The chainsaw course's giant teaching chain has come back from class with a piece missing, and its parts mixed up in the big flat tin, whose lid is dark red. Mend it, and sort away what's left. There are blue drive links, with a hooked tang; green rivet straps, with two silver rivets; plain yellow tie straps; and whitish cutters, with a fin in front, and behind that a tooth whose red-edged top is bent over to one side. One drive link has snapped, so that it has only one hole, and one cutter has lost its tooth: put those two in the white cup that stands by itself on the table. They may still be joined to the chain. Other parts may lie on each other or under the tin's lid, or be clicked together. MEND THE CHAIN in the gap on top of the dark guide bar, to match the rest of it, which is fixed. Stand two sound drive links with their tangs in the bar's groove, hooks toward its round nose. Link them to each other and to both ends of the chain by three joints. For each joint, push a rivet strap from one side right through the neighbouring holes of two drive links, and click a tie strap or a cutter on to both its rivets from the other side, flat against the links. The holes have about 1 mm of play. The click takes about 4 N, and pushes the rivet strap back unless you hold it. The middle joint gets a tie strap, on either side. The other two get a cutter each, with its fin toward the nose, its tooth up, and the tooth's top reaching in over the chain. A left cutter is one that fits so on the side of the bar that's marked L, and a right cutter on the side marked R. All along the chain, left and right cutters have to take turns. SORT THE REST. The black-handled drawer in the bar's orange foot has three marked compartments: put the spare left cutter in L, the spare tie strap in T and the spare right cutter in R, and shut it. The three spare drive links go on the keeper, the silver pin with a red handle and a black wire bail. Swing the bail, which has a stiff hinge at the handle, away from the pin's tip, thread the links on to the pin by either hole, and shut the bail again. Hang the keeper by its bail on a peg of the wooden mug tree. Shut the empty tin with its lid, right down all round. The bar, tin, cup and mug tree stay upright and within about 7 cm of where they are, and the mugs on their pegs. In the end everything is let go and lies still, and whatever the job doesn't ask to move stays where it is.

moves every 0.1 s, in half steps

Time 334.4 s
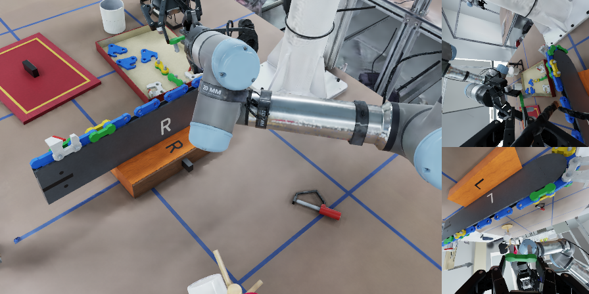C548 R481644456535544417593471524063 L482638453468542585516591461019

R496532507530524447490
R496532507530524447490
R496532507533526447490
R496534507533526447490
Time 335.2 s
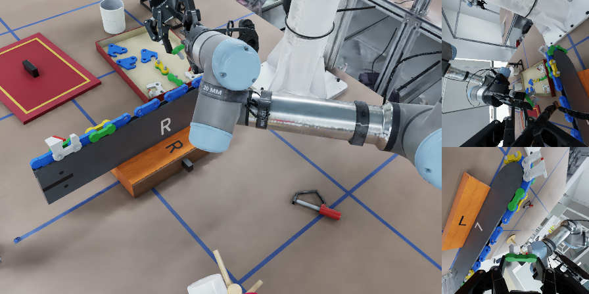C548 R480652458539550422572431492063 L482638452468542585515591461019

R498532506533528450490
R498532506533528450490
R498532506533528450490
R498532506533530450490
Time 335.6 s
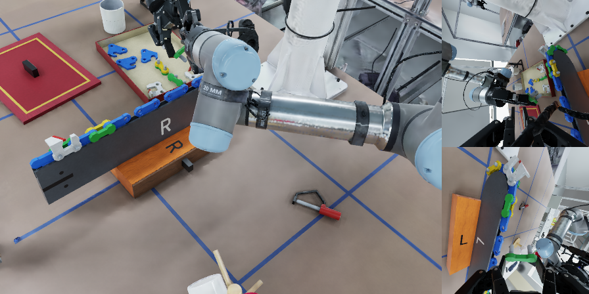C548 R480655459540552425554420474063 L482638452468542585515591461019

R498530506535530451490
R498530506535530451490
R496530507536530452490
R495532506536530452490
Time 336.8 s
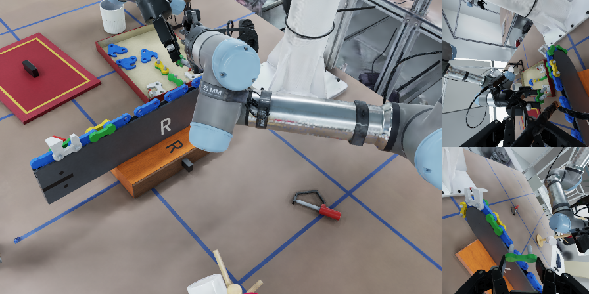C548 R479666462545559433486430430063 L482638452468542585515591461019

R498530506538534456490
R495532506538534456490
R495532506537534458490
R496524505529526467490
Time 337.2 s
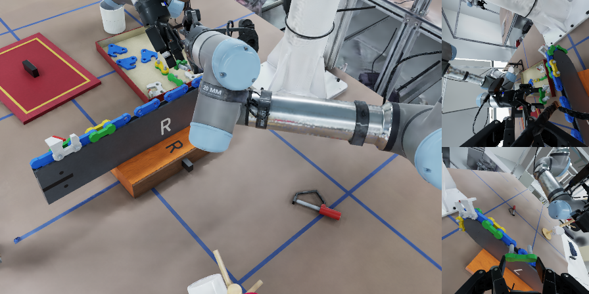C548 R479670463546561436467445424063 L482638452468542585515591461019

R497522503528526471490
R499522502526524473490
R499520502524522476490
R499522502524522476490
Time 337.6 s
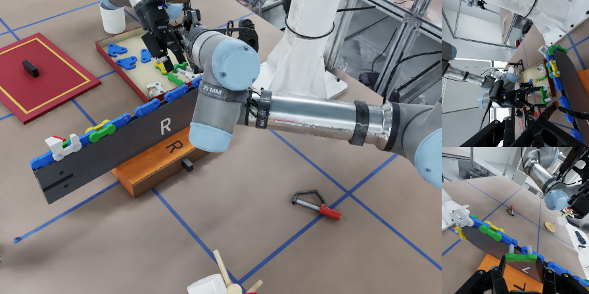C548 R478672463547562438451460423063 L482638452468542585515591461019

R499520502523522477490
R497518500523520477490
R498516499520518480490
R498516499519516482490
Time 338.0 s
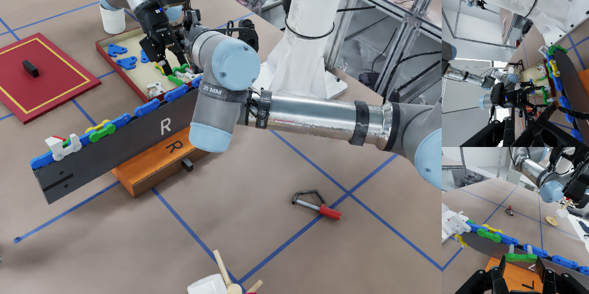C548 R478674464548563439442471424063 L482638452468542585515591461019

R498514499517516483490
R498514499516514485490
R500514500515514486490
R500512500513512488490
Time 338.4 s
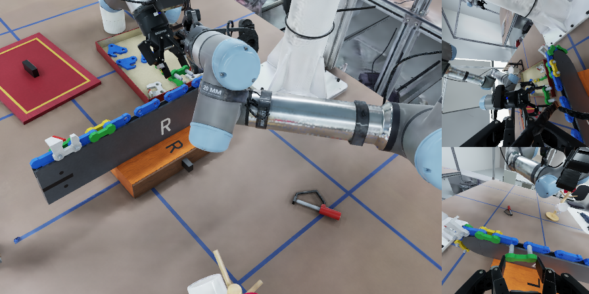C548 R478676464549564441435481426063 L482638452468542585515591461019

R500512500512512489490
R500510500509510489490
R500510500509508489490
R501510498509508489490
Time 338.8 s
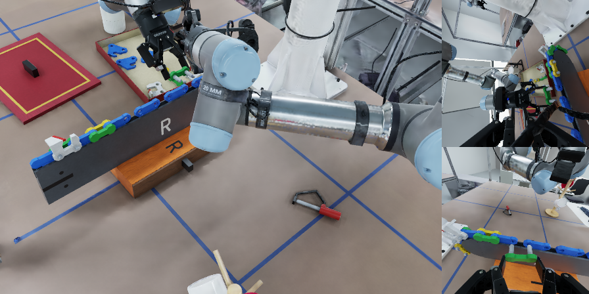C548 R478677464549565442431488429063 L482638452468542585515591461019

R501508498509508489490
R500508497511510491490
R500508497511510491490
R498510499511510491490
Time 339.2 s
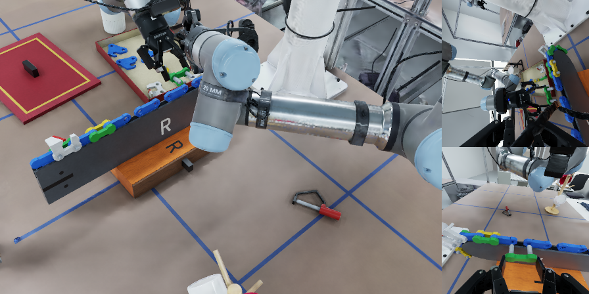C548 R478678464550565442428494431063 L482638452468542585515591461019

R498510499511510491490
R498510499511508491490
R498506499507506492490
R498504499504504495490
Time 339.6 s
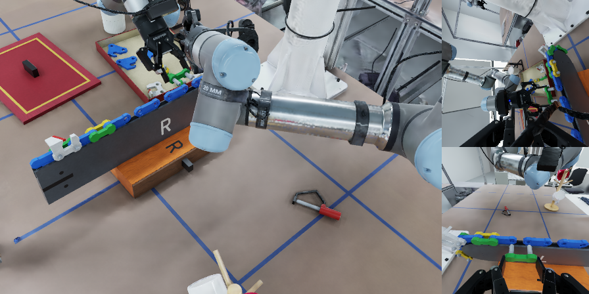C548 R478679464550565443426499433063 L482638452468542585515591461019

hold
hold
hold
R503504497
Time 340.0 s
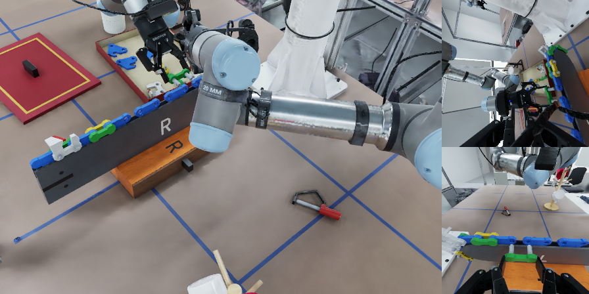C548 R478679463550565443425500434063 L482638452468542585515591461019

R507504495
R511506494
R514506493501500498490
R514506493
R514506493
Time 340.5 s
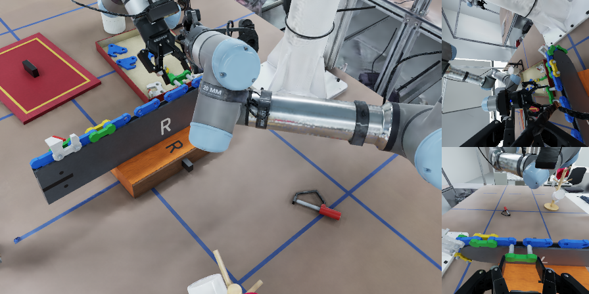C548 R479679463550565443425500434063 L482638452468542585515591461019

R511504494
R510504495
R508502494
R508502494
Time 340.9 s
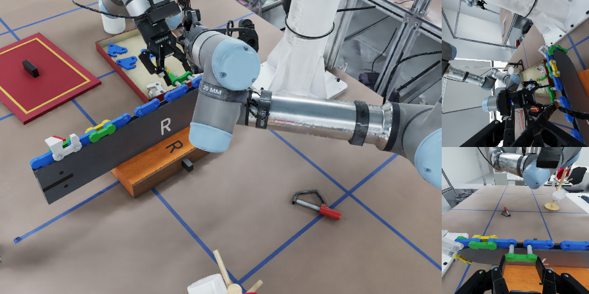C548 R480680462551565443425501434063 L482638452468542585515591461019

R508502494
R508502494
R508502494
R508502494
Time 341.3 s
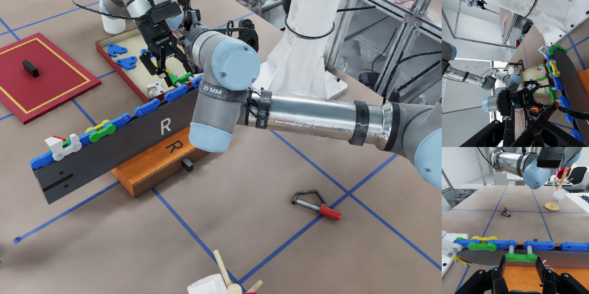C548 R481680461551565444425501434063 L482638452468542585515591461019

R508502494
R509500492502498501490
R508500494500496503490
R508500494
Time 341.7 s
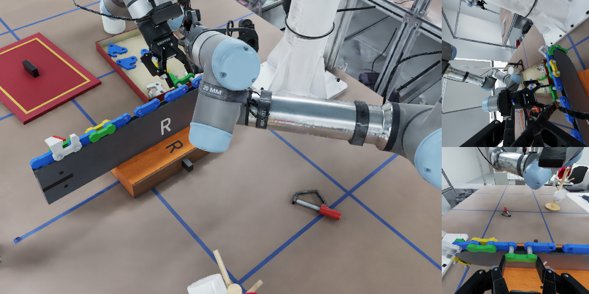C548 R482680460551566444425501433063 L482638452468542585515591461019

R510502495500494503490
R510502495
R510502495
R508502497
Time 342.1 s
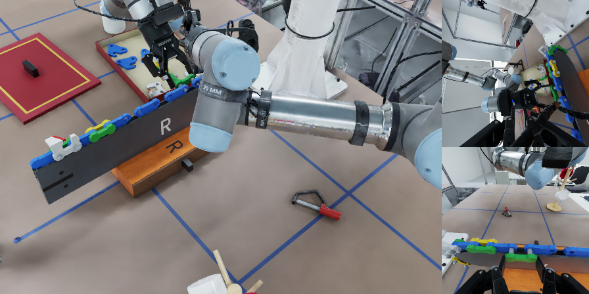C548 R482680460551566445427500432063 L482638452468542585515591461019

R507502495
R508502497
R510502495
R510502495
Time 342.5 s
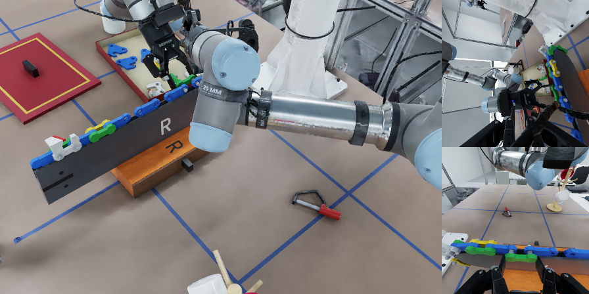C548 R483680459551566445427500432063 L482638452468542585515591461019

R510502495
R508502494
R507502495
R507502495
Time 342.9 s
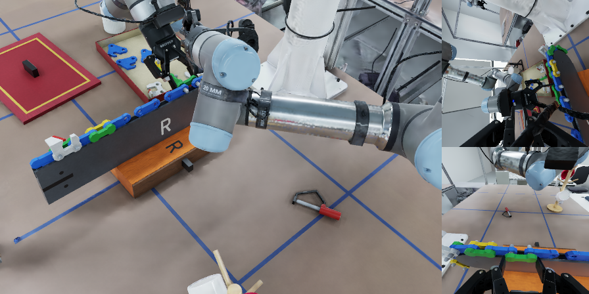C548 R484680458551566445427500432063 L482638452468542585515591461019

R505502497
R505502497
R507502498
R507502498
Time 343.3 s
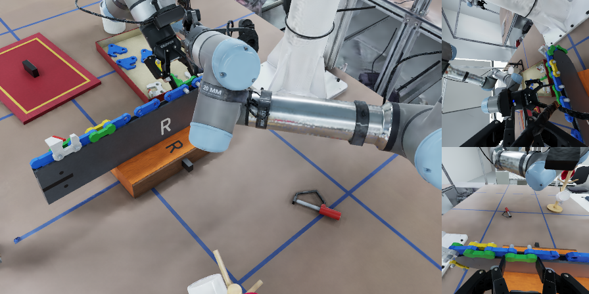C548 R484680458551566445427500432063 L482638452468542585515591461019

R506502500
R504502498
R503502500
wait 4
R502502501500500500514
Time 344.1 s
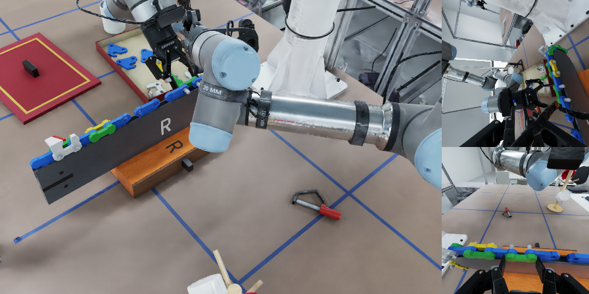C548 R484680457551566445427500432063 L482638452468542585515591461019

R502502501500500500508
R502502501500500500508
R502502501500500500508
R502502501500500500508
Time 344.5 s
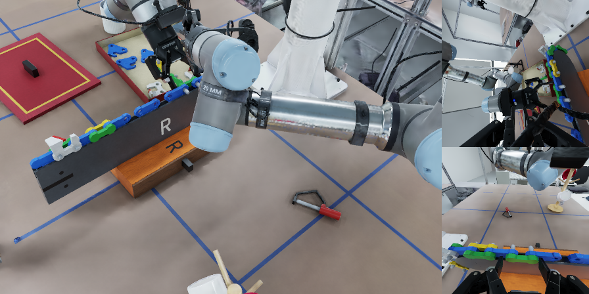C548 R485680458551566445427500432073 L482638452468542585515591461019

hold
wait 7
R496492505
R489486509
R485480514
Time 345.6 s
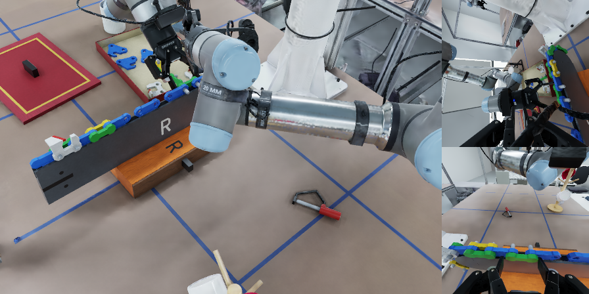C548 R484680458551566445427500432071 L482638452468542585515591461019

R483476517
R480474520
R479472521
R466454539
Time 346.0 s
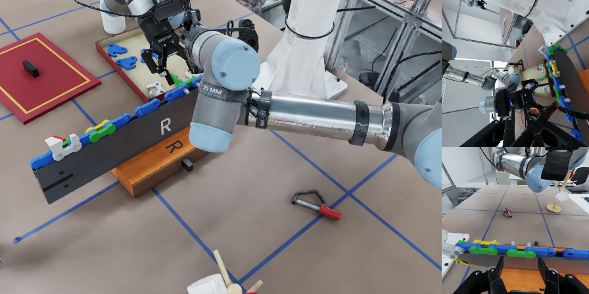C548 R482677460551566445427500432071 L482638452468542585515591461019

R453438554
R457442550500500500505
R465454541500500500505
R478470526500500500505
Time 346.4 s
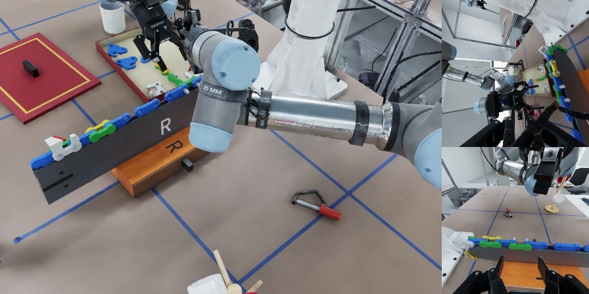C548 R477671466551566445427500432073 L482638452468542585515591461019

R488482514500500500505
R493490508
R497494503
hold
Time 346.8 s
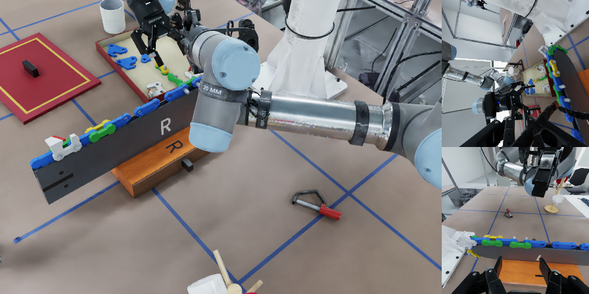C548 R476669467551566445427500432076 L482638452468542585515591461019

hold
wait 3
R503506500503502500500
R509516505511508496500
R518534513521520491500
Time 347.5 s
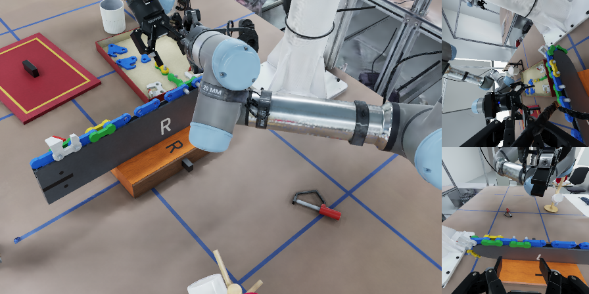C548 R476669468551567445426501433076 L482638452468542585515591461019

R529554525535532488500
R537576540549546484500
R544594557560560483500
R551610576571572482500
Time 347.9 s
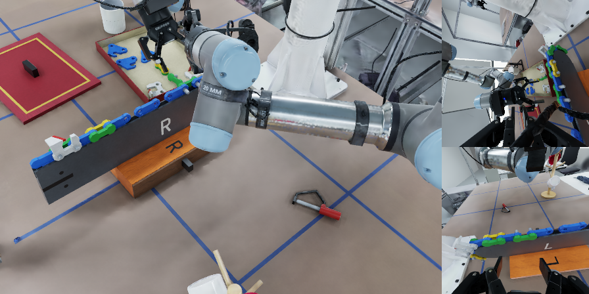C548 R480677471546573450416517448076 L482638452468542585515591461019

R553620597577580485500
R551626618581588489500
R548628640582592494500
R542622656581596502500
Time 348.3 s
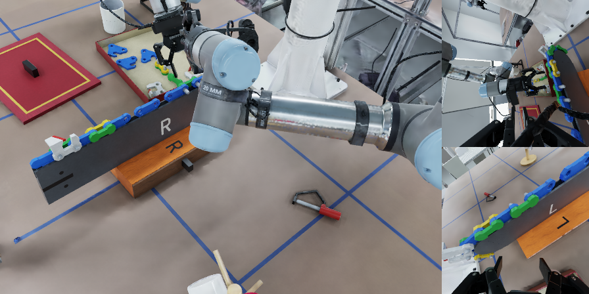C548 R486692484534586462406533490076 L482638452468542585515591461019

R534612671577594509500
R525598678572592515500
R515582680565586522500
R506566675557578526500
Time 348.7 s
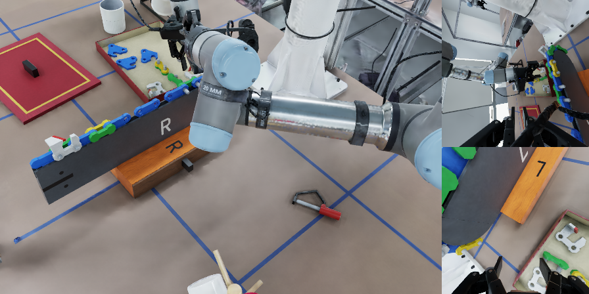C548 R489705505519596481410524535076 L482638452468542585515591461019

R500550662550568528500
R494536644540558527500
R491524617530546523500
R492514586521532518500
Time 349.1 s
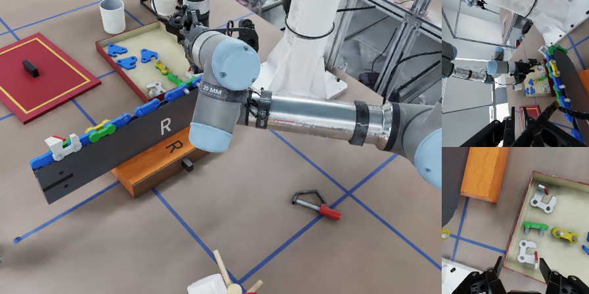C548 R489710522505600496421506560076 L482638452468542585515591461019

R494508556512520513500
R498504533506512508500
R498502517505506504500
R501502508
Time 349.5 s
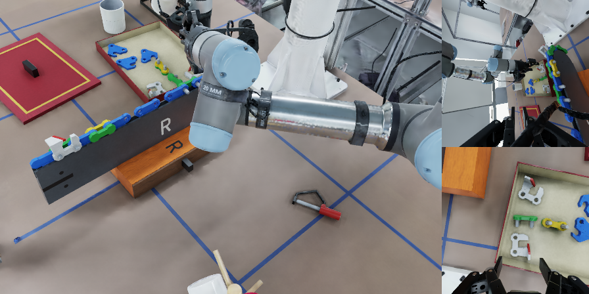C548 R488711527500600500425500566076 L482638452468542585515591461019

R502500504
hold
hold
hold
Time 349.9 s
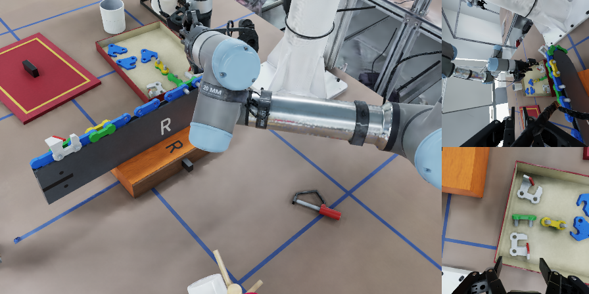C548 R489711528500600501425500566076 L482638452468542585515591461019

hold
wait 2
R498512499500500500486 L505500497505494491500
R498524499497498500486 L508502494510488482500
R498534499497498500486 L512502489514484475500
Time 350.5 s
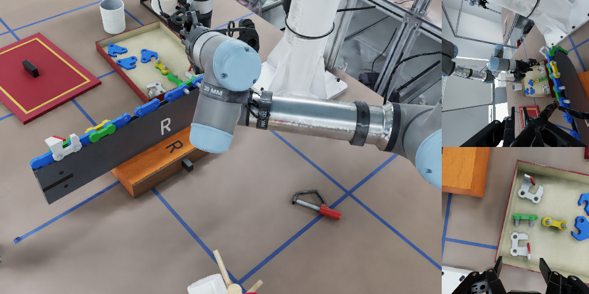C548 R489712528501600500425500566072 L483638452467542585519591463019

R497544500 L513500488516480469500
R497548503500500500494 L517500486520476465500
R497544503 L515500486518478468500
R497540503 L516500485519476463500
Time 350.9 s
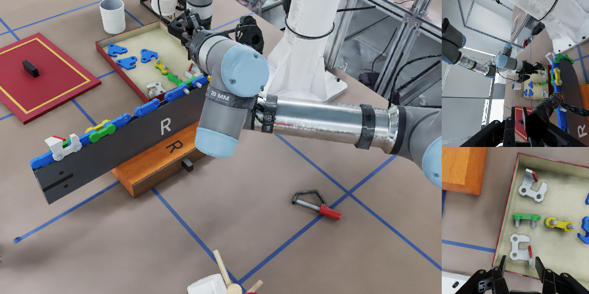C548 R489717528501600500424501566062 L484638450465540585534590472019

R499536502 L519500485521474460500
R500532500 L520500483524470454540
R500530500 L523500480526468451540
R500526500 L523500480528468450540
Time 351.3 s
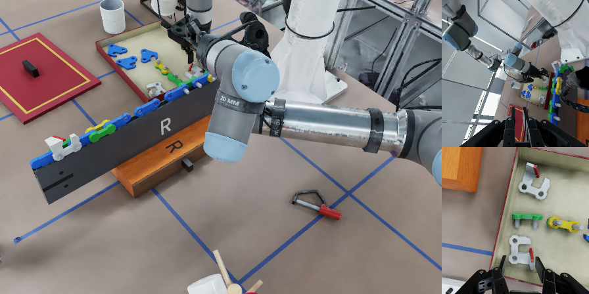C548 R489720528501600500425501566062 L487638448462539584553584485026

R497524500 L523500480529468448540
R497520500 L524500479529468448540
R497518500 L524500479531468450539
R497516500 L524500479532468448526
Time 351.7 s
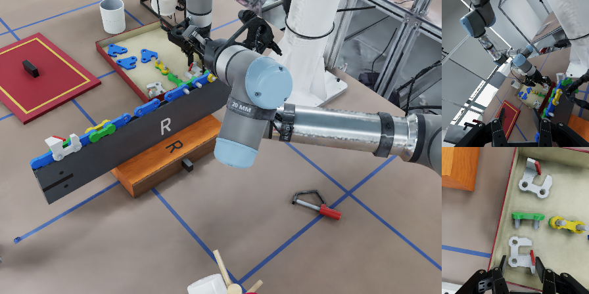C548 R489723528501600500425501566062 L490638446459537584571571503065

R497514500 L524500479532468448526
R497510500 L523500480533468450516
R497508500 L523500480533468450500
R499506502 L523500480533468450500
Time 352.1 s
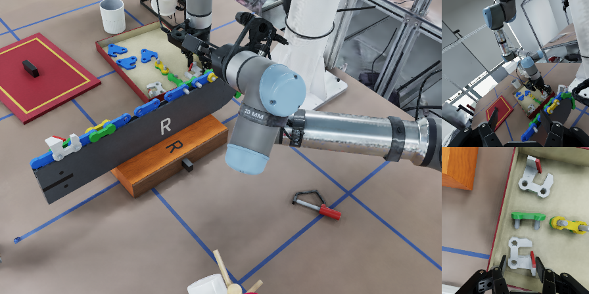C548 R489724528501600500425501566062 L492638443456535583582553522086

R500506500 L524502481533470450500
R500504500499500502460 L519502487526478461500
R500502500499500502460 L514502493518486473500
R498502499500500500460 L508502497510492485500
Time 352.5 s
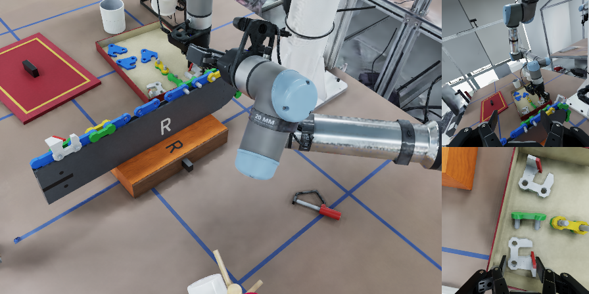C548 R489724528500600500425500566057 L494639441453533582587535536086

R497500500 L506500500505496494500
R499500502500500500460
R499500502500500500460
R499500502500500500460
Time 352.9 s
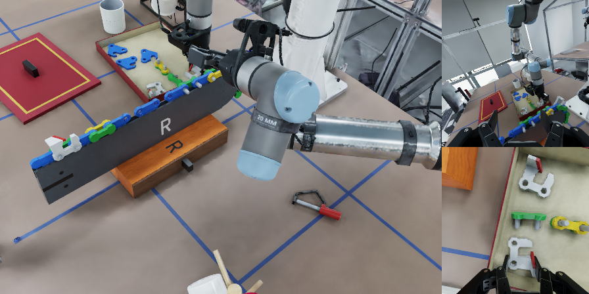C548 R489724528501600500425501566052 L495639441453533582587532537086

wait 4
R499488502 L504500495508494488500
R499478502 L508502491514488478500
R499474502 L509502489517486475500
R500466497 L512502486519484472500
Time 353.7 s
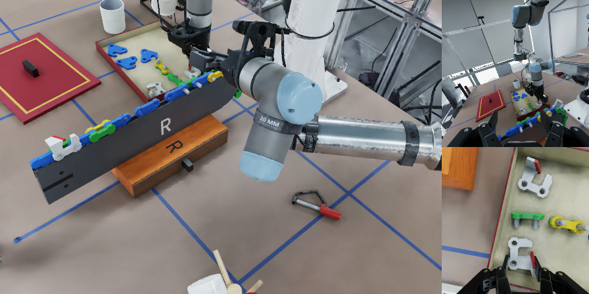C548 R489723528500600500425500566052 L496639440452532581587525542086

R500464497 L513500488521484470500
R500464497 L513500488521482470500
R498470499 L512500489518486476500
R498472499 L511500491517486478500
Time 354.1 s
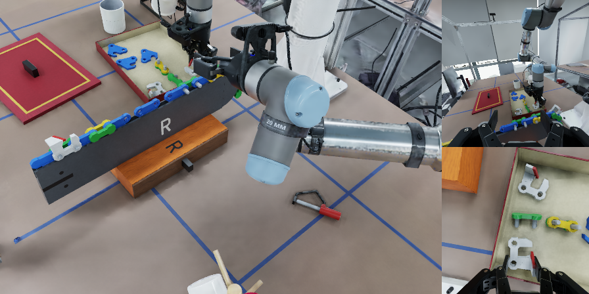C548 R489719528500600500425500566052 L497639439450532581587512549086

R498474499 L511500491516488479500
R498474499 L511500491516488479500
R500474497 L511500491516488479500
R500476497 L508500491514490481500
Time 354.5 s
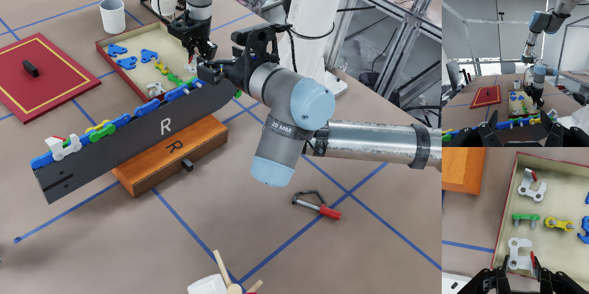C548 R489716528500600500425500566052 L499639438449531580584500554086

R501478498 L507500492513490482500
R500480500 L507500492513492485500
R500482500 L507500492512492486500
R498482499 L505500494511492488500
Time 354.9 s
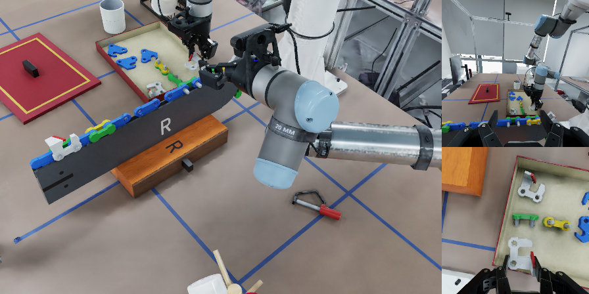C548 R489714528500600500425500566052 L499639437448530580582492557086

R498484499 L505502494509492487500
R500484497 L505502494508494488500
R500486497 L504502495508494488500
R500486497 L504500495506494490500
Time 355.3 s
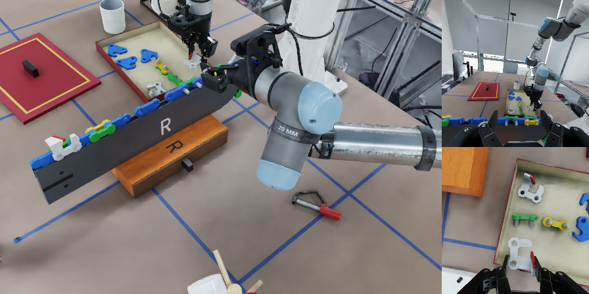C548 R489712528500600500425500566052 L500639437447529579580486559086

R500488497 L504500495508494491500
R501490498 L503500497507496492500
R501492498 L504500495507496492500
R501494498 L504500495508494491500
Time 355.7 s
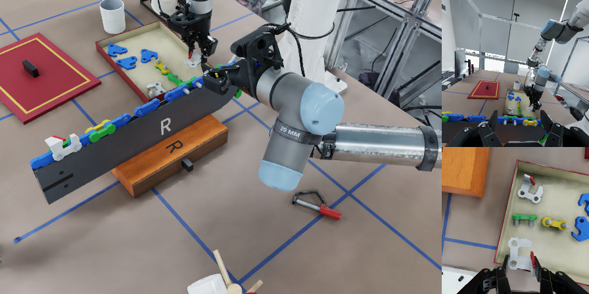C548 R489711528500600500425500566052 L501639436446529579578482560086

R501494498 L505502494508494488500
R500496500 L505500494508492488500
L507500495509492487500
L505500494509492487500
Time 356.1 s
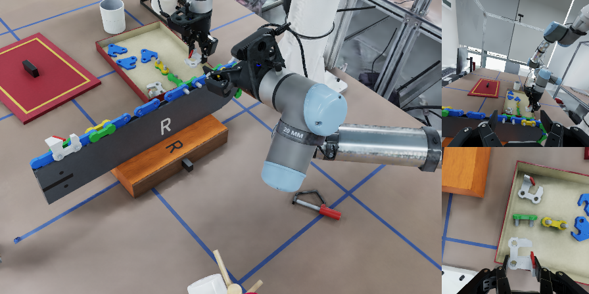C548 R489711528501600500425501566052 L501639435445529579575476561086

L505502494509492487500
L505502494511494488500
L504502495508496491500
L503500497505496494500
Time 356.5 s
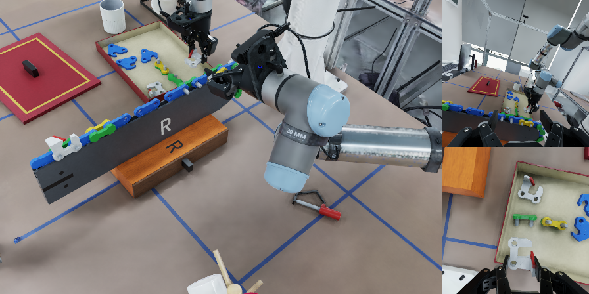C548 R489711528501600500425501566052 L502639435445528578573470562086

hold
hold
hold
hold
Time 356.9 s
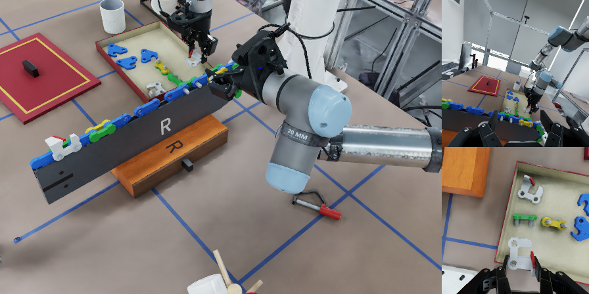C548 R489711528501600500425501566052 L502639435444528578571469562086

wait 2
R501498493498496499490
R504492480495490496490
R508480457489478491490
R514466430479466484490
R517450404470452479490
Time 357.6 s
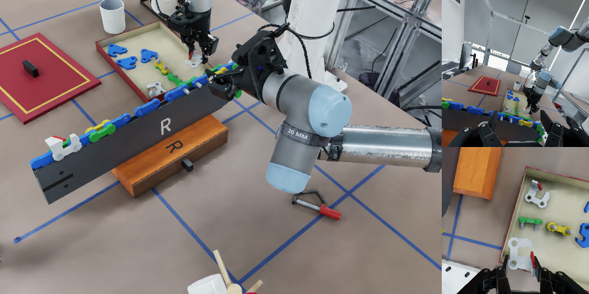C548 R489709524504600496420506559052 L502639435444529578571468563086

R519432381460438479490
R518412364450426478490
R516394354442416481490
R512378352434410485490
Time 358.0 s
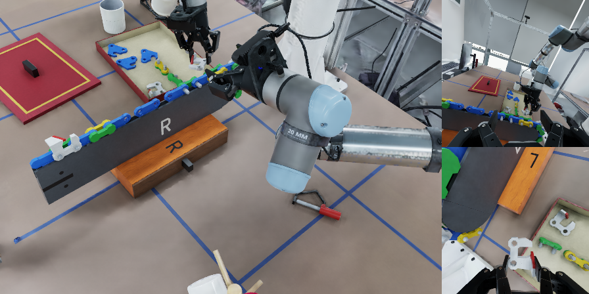C548 R491701510515597483409521536052 L502639435444529578571469563086

R509366356428408491490
R504358368426408497490
R502356382424410502490
R497362400427418508490
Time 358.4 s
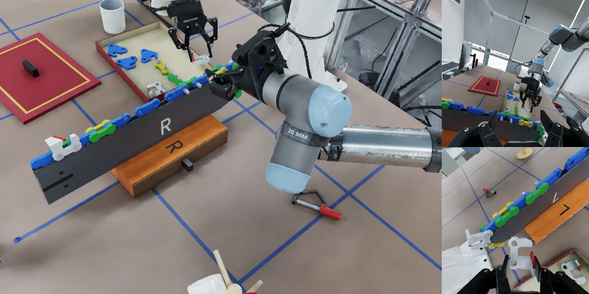C548 R492685493530588464405529492052 L502639435444529578571469563086

R497376418433428510490
R496396438443440511490
R496422456458456509490
R498448472472472508490
